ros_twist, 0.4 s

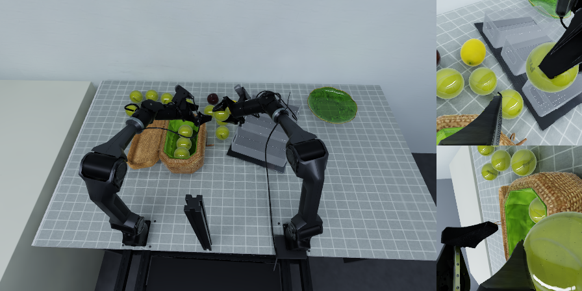R 432 -2 195, 18 81 -56, -13 -55 -83, 61. L 409 69 231, 41 -75 -52, -75 -61 27, 92. Camera -166 -21 934, 52 2 -86, 3 -100 -1

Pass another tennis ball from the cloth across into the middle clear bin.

right_twist: {linear: {x: 0.130, y: -0.289, z: -0.023}, angular: {x: -0.99, y: -0.15, z: -0.25}}
right_gripper: {position: 0.030}
left_twist: {linear: {x: 0.078, y: -0.086, z: -0.032}, angular: {x: 0.14, y: 0.27, z: 0.53}}
left_gripper: {position: 0.092}
